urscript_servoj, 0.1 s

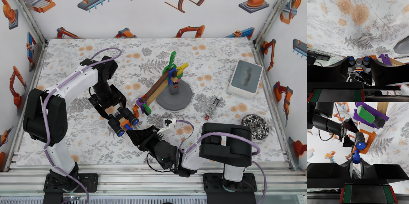R joints 78 103 24 72 41 74, 172 73 105, 80 59 -10, 15 -36 -92, 23. L joints -22 103 78 -67 6 -59, 262 144 91, -8 -12 -99, 63 -78 4, 65. Camera -177 -3 948, 50 -1 -87, 0 -100 1
servoj([1.3622, 1.8060, 0.4115, 1.2545, 0.7096, 1.2881]) # right
rq_move(191) # right
servoj([-0.3777, 1.7949, 1.3621, -1.1710, 0.1098, -1.0359]) # left
rq_move(74) # left

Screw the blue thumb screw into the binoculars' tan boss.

servoj([1.3438, 1.8330, 0.3793, 1.3274, 0.6884, 1.5658]) # right
rq_move(255) # right
rq_move(185) # left
